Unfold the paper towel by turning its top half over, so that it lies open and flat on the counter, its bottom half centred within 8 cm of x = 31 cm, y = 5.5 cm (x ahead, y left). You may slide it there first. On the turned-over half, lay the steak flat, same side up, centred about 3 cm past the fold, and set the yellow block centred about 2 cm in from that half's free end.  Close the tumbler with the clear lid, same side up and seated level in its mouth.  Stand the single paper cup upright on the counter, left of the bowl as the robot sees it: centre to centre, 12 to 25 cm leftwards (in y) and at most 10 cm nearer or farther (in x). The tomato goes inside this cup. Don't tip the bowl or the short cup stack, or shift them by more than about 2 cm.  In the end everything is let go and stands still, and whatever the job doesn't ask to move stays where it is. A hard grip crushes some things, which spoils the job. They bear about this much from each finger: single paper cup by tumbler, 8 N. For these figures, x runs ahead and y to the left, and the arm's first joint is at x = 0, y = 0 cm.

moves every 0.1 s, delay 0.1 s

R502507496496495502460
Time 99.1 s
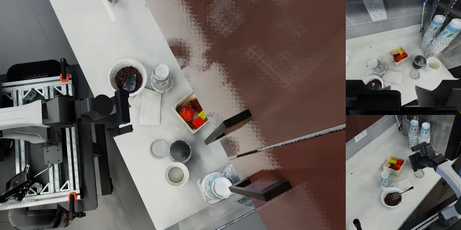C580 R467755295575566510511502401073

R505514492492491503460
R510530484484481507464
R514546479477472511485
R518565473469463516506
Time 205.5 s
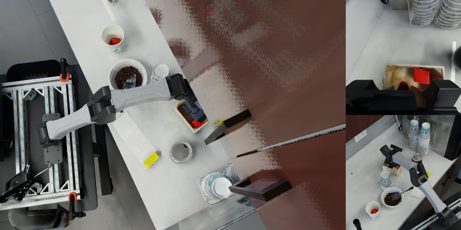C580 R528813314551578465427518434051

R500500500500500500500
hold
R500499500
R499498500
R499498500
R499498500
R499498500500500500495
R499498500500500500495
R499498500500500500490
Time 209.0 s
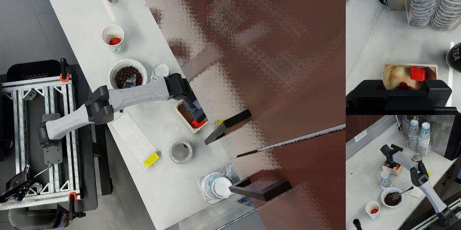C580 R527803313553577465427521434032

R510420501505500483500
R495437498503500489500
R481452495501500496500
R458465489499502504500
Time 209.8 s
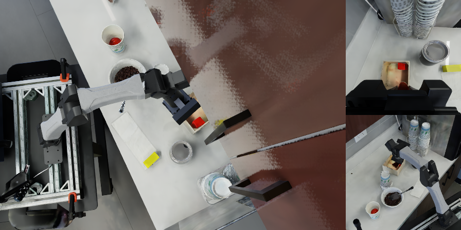C580 R502785306544581462422514439032

R443495447501533496500
R447499443501538493500
R449500443500540491500
R453501451499538489500
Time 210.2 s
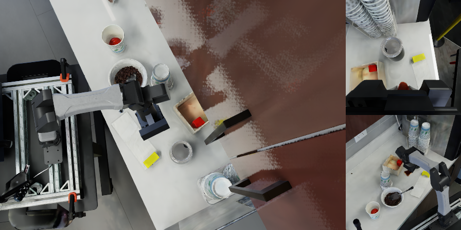C580 R478789290525582449406509467032

R457502459498535488500
R475508470498528486500
R489514477498522485500
R508521486500514482500
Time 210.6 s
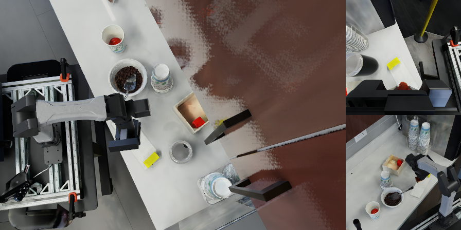C580 R460795279511580441401509494032

R524526492501509479500
R532521496501505479500
R536514498501504481500
R532507498500503485500
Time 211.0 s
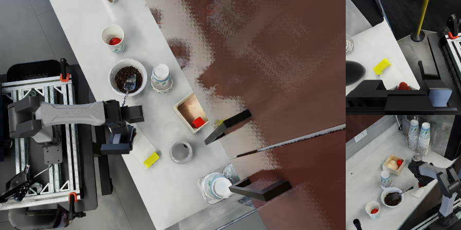C580 R458806278512580441401515500032

R526507497499503491500
R519510496499503495500
R515512496498502498500
R515512496498502498500
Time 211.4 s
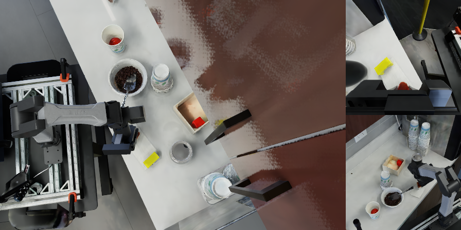C580 R459809278513580441401516500032

R514511496498502498500
R515508496499502496500
R517504496499502495500
R517501497499502494500
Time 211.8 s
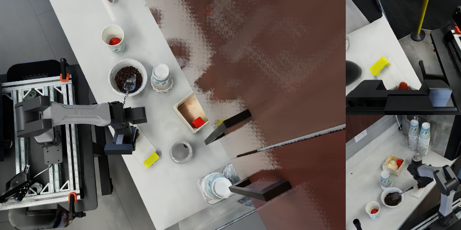C580 R459811278510579440401513500032

R518501497499502494500
R518501497499502494500
R518501497499502494500
R517499497499502494500
R514497498500501495500
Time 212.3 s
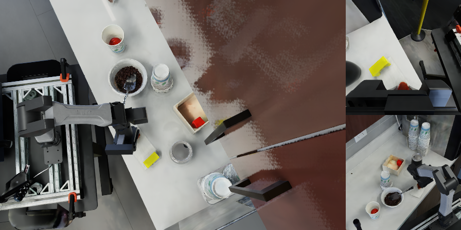C580 R460812277511579439401515502032

R511496499500501496500
R508496500
R505497501
R501498501
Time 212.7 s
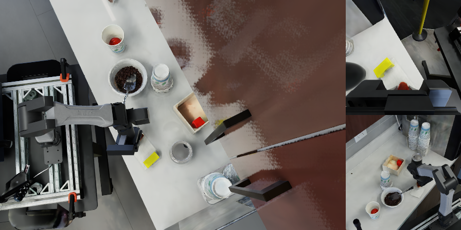C580 R463811277513578439402519502032

R499500500
R498500500
R498500500
R498500500
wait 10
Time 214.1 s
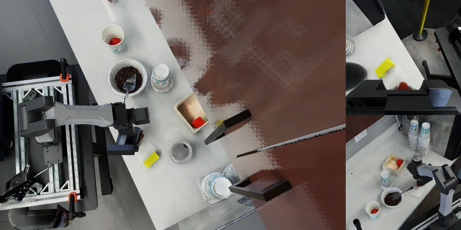C580 R463811277513578439402518502032

hold
hold
hold
R500500501500499500527
R500500500500499500526
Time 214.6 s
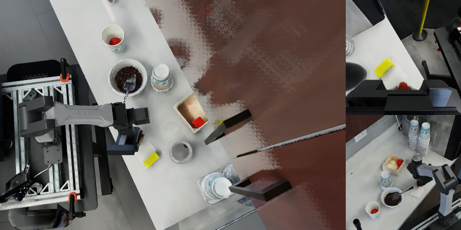C580 R463811277513578439402518502039

R500499500500499500519
hold
R500490500
R500480500
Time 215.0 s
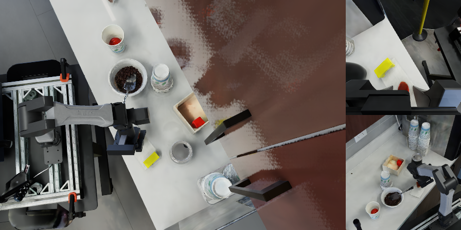C580 R463811277513578439402518502058

R499467500500497500500
R498458499500495500500
R491455496499483501500
R485457493499472504500
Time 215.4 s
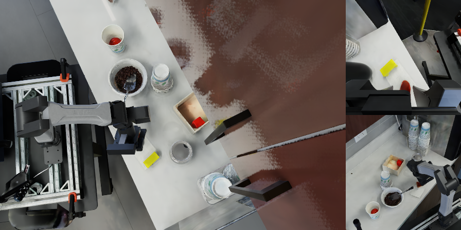C580 R464802277516578440402519498058

R479464490498459507500
R476474491497451510500
R477481493497443511500
R481481496497438510500
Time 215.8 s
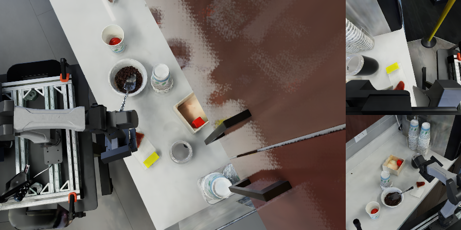C580 R457790272533578447409512461058

R482479497497434509500
R482477498497430508500
R481478500497428509500
R479478501497426509500
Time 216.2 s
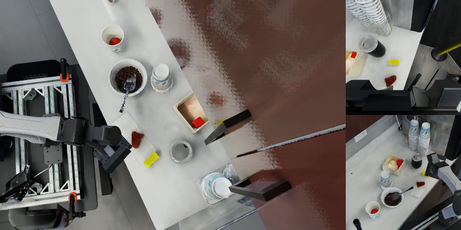C580 R452782267550581470443505418058

R480477504497430508500
R480476506498435506500
R485485510499453504500
R488496513501469503500
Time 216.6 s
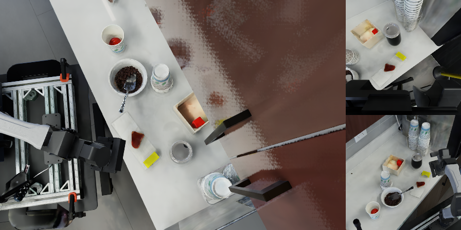C580 R448774265554584497495499400058

R492504513502482503500
R494504510503489503500
R496503507502493502500
R498503505502495501500
